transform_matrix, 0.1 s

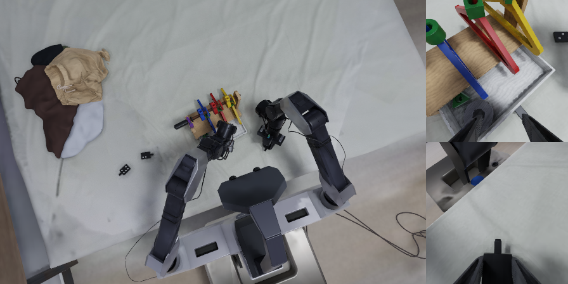R 253 -206 36, -44 23 -87, 74 64 -20, 29. L 335 -14 84, 23 -17 -96, -52 -85 3, 46. Camera 173 82 1302, 14 -5 -99, -34 -94 0
right matrix: -0.514 0.739 -0.436 0.253 0.729 0.644 0.232 -0.206 0.452 -0.199 -0.870 0.036; gripper: 0.029
left matrix: 0.820 -0.524 0.231 0.335 -0.496 -0.851 -0.172 -0.014 0.287 0.027 -0.958 0.084; gripper: 0.046

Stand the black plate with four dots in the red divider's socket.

right matrix: -0.211 0.839 -0.502 0.232 0.858 0.405 0.316 -0.221 0.468 -0.364 -0.805 0.044; gripper: 0.000
left matrix: 0.742 -0.618 0.258 0.323 -0.566 -0.785 -0.254 -0.040 0.359 0.042 -0.932 0.099
